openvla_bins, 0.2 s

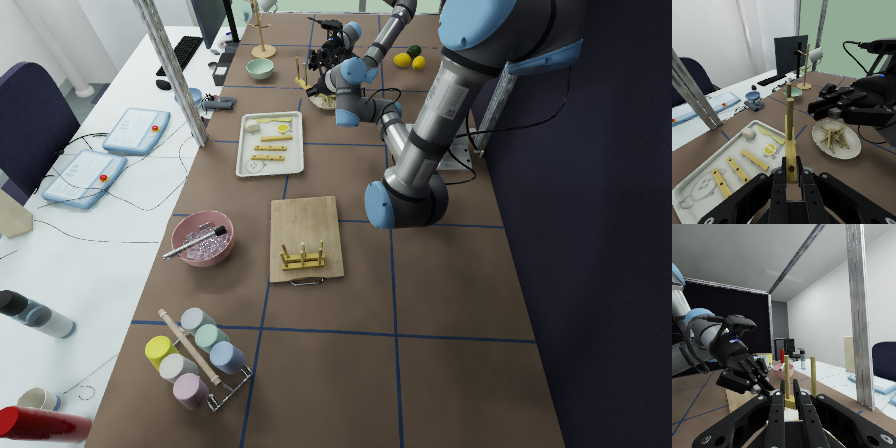R -88 -597 1295, -52 70 -49, -85 -39 35, 16. L -83 -498 1280, -45 -16 88, 81 -49 33, 18. Camera 1015, -1 -57 -82

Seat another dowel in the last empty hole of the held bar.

133 128 142 125 168 133 46 128 128 128 128 128 128 0
